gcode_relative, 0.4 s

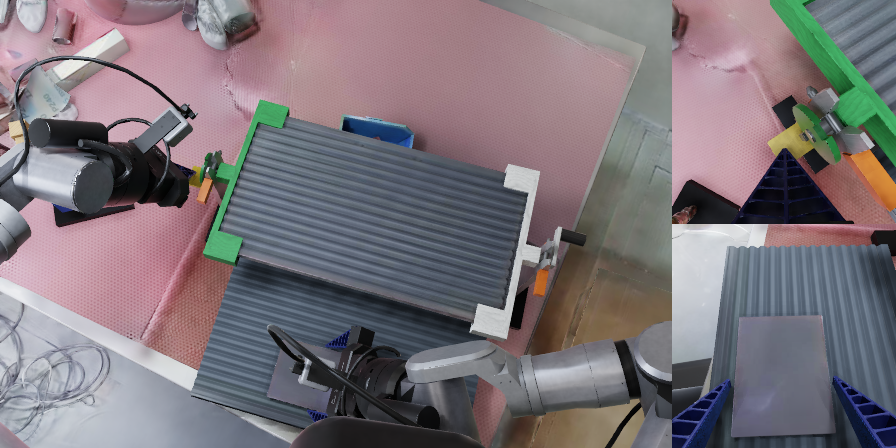R 222 52 71, 8 61 -79, 99 -13 0, 103. L 510 303 149, 45 -36 -82, -63 -78 0, 0. Camera 137 17 1105, 31 4 -95, 13 -99 0

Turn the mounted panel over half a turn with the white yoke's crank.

T1 G91 G1 X8.3 Y-43.5 Z57.8 A0.0 B-0.1 C-0.1 S103.4
